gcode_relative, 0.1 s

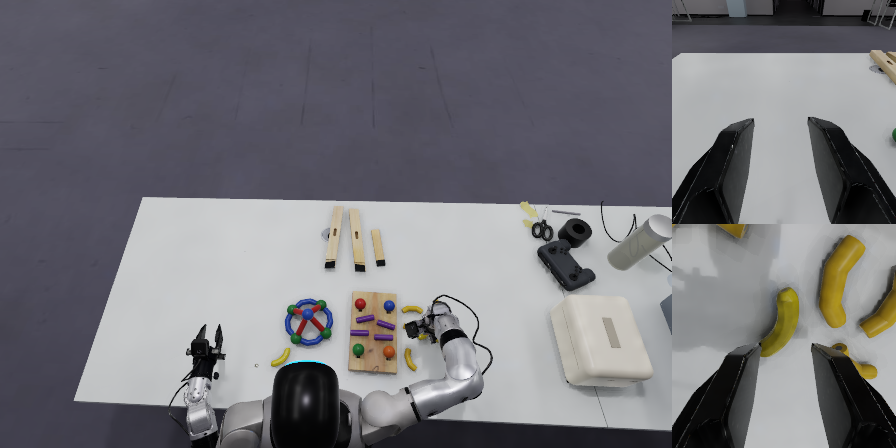R 251 -310 62, 7 -5 -100, 98 21 6, 29. L 244 276 136, 99 -1 -17, 0 -100 1, 33. Camera -103 -45 1184, 54 -1 -84, -1 -100 0

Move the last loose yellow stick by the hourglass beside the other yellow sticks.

T1 G91 G1 X-2.0 Y14.2 Z3.2 A0.4 B0.1 C0.5 S45.7
T2 G91 G1 X0.0 Y0.0 Z0.0 A0.0 B0.0 C0.0 S33.4
